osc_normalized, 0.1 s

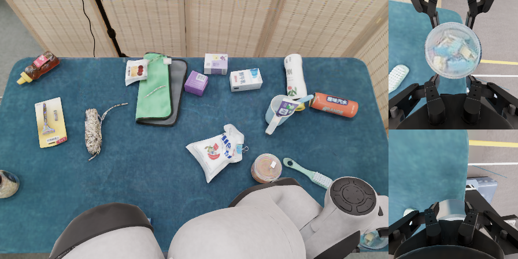R 228 -553 99, -16 34 -93, -98 2 18, 55. L 229 -438 93, -16 -41 -90, -98 2 17, 55. Camera 233 -33 834, 37 0 -93, -1 -100 0

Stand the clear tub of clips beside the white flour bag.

[0.000, -0.001, 0.003, 0.000, 0.000, 0.000, -0.30, 0.003, 0.001, 0.002, 0.000, 0.000, 0.000, -0.29]
